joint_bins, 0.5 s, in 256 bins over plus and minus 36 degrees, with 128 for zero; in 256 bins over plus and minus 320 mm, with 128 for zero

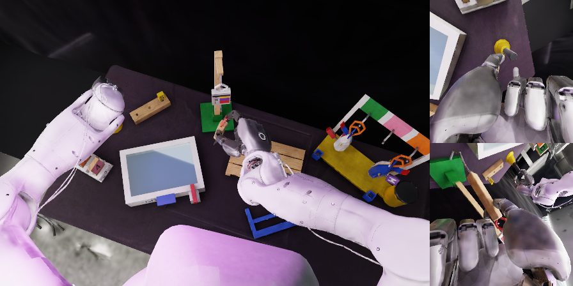R joints 108 -17 -35 96 -41 -46 -27, 506 105 214, 22 71 -67, -96 29 -1, 16, tips -47 -81 193, -46 -108 194, -27 -77 97, -7 -80 91, 11 -88 81. L joints 66 -62 22 81 -124 44 -17, 500 471 127, -16 47 -87, 94 33 0, 36, tips -50 72 194, -49 116 195, -27 77 97, -6 80 92, 12 87 83. Camera 179 28 1032, 32 10 -94, 28 -96 0

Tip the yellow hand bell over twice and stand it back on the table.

132 134 124 126 131 128 125 0 128 128 128 128 128 128 128 128 128 128 128 128 128 128 128 128 128 128 128 128 128 128 97 128 128 128 128 128 128 128 128 128 128 128 128 128 128 128
